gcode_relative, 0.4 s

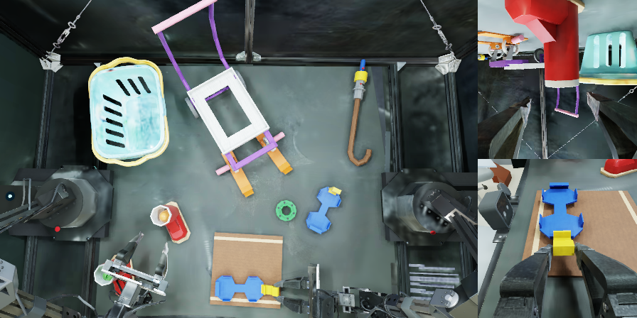R -223 -86 36, 1 96 -27, 100 -1 1, 22. L -94 224 124, 86 -28 -43, 30 95 -2, 57. Camera 3 7 866, 15 2 -99, 1 -100 -1

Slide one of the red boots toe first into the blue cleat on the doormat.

T1 G91 G1 X0.0 Y0.0 Z0.0 A0.0 B0.0 C0.0 S0.0
T2 G91 G1 X0.4 Y0.2 Z-0.2 A0.0 B0.0 C0.0 S57.3
